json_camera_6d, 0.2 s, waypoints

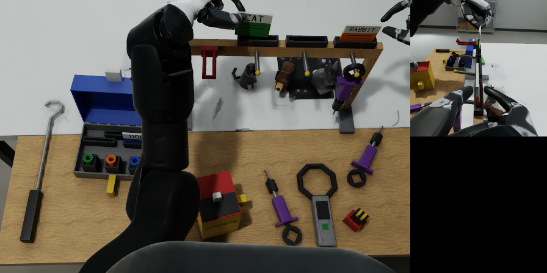R 306 -191 750, -96 10 28, 2 -91 41, 14, tips 8 110 156, 7 146 172, 0 109 113, -18 110 112, -34 114 112. L 66 -207 743, 85 14 50, -9 -91 40, 3, tips 15 102 165, 16 132 170, 13 100 115, 31 105 113, 47 106 109. Camera 872, 0 -45 -89
{"right": {"position": [0.306, -0.191, 0.750], "rotation": [-0.294, -0.400, -0.868, 0.024, -0.911, 0.412], "gripper": 0.014, "thumb": [0.008, 0.110, 0.156], "index": [0.007, 0.146, 0.172], "middle": [0.000, 0.109, 0.113], "ring": [-0.018, 0.110, 0.112], "little": [-0.034, 0.114, 0.112]}, "left": {"position": [0.066, -0.207, 0.743], "rotation": [-0.511, 0.392, 0.765, -0.092, -0.910, 0.404], "gripper": 0.003, "thumb": [0.015, 0.102, 0.165], "index": [0.016, 0.132, 0.170], "middle": [0.013, 0.100, 0.115], "ring": [0.031, 0.105, 0.113], "little": [0.047, 0.106, 0.109]}}

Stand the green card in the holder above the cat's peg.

{"right": {"position": [0.306, -0.191, 0.750], "rotation": [-0.295, -0.400, -0.868, 0.023, -0.911, 0.412], "gripper": 0.019, "thumb": [0.008, 0.110, 0.156], "index": [0.008, 0.145, 0.172], "middle": [0.000, 0.109, 0.113], "ring": [-0.018, 0.110, 0.112], "little": [-0.034, 0.114, 0.112]}, "left": {"position": [0.076, -0.207, 0.738], "rotation": [-0.508, 0.380, 0.773, -0.100, -0.917, 0.386], "gripper": 0.000, "thumb": [0.015, 0.102, 0.165], "index": [0.016, 0.133, 0.171], "middle": [0.013, 0.100, 0.115], "ring": [0.031, 0.105, 0.113], "little": [0.047, 0.106, 0.109]}}
